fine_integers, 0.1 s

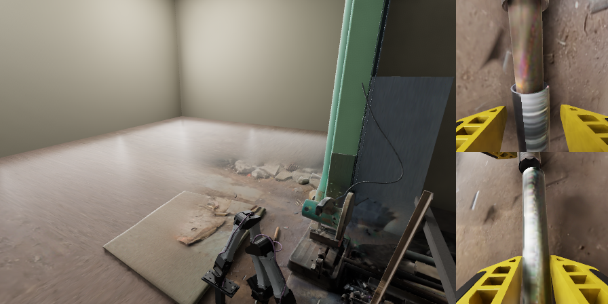R 147 21 39, 61 33 -72, 25 -94 -21, 27. L 329 81 28, 25 -16 -95, 23 -95 22, 55. Camera -830 -450 1262, 77 55 -31, 58 -81 0
14750,2075,3873,-26611,-2372,-9879,2685,32875,8088,2764,29042,3805,3419,5494

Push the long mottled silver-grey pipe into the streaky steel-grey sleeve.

15230,2886,4844,-26130,-1868,-10316,1212,32680,8200,2554,29152,3850,3473,5614
